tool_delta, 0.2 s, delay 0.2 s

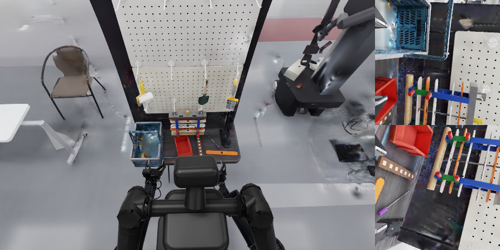R 164 1199 516, -20 19 96, 94 -23 24, 86. L -208 1146 518, 9 11 99, 99 -10 -8, 85. Camera 1342, -1 82 57, 100 1 0

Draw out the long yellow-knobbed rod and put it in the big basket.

R509502515500504483491 L533536522498503503491
